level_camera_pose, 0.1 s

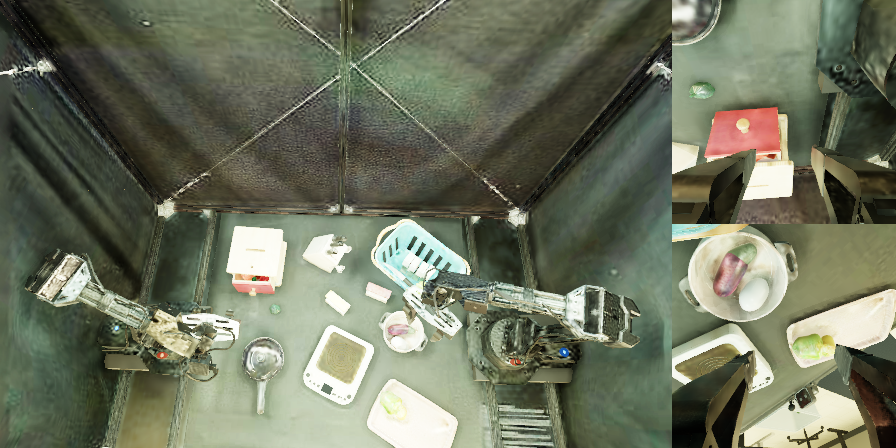R 226 1078 217, -4 96 -27, 69 -17 -70, 62. L -305 1094 264, -2 86 50, -99 -7 8, 46. Camera 1259, 0 90 43, 100 0 0
R557770304496596473569483430062 L424773316498586550401493508046

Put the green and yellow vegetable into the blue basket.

R553771299498597474582487444062
